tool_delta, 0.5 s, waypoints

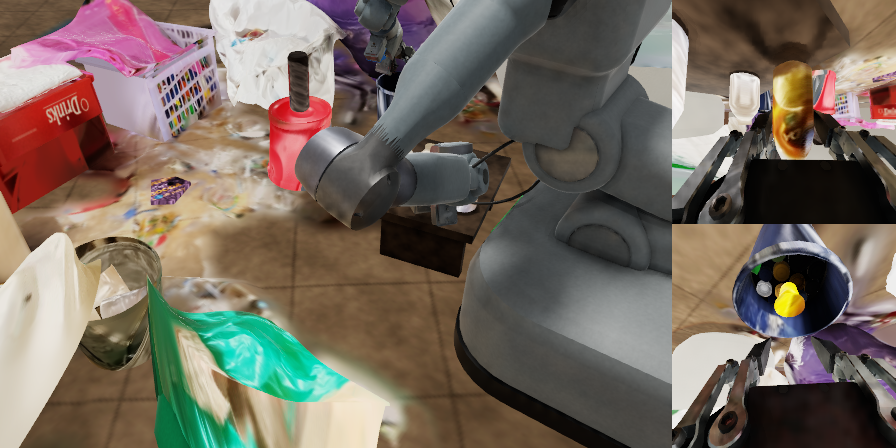R 197 735 1684, 34 75 57, -86 0 51, 59. L 140 725 1133, -22 48 85, -97 -1 -24, 51. Camera 928, 0 61 79, 100 0 0

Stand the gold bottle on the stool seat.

R500500500500500500501 L507500503500500500460
